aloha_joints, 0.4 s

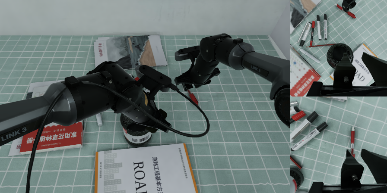R joints 20 127 -102 2 50 0, 489 -132 42, 28 9 -95, 30 -95 0, 34. L joints -45 98 -73 7 45 -9, 304 12 129, 32 -27 -91, -64 -77 0, 46. Camera 18 29 568, 63 -1 -78, -1 -100 0
[-0.789, 1.711, -1.280, 0.124, 0.786, -0.153, 0.46, 0.344, 2.213, -1.779, 0.030, 0.868, 0.002, 0.34]

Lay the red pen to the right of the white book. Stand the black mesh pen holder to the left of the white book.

[-0.788, 1.754, -1.177, 0.141, 0.627, -0.170, 0.45, 0.337, 2.280, -1.799, 0.038, 0.814, -0.029, 0.34]
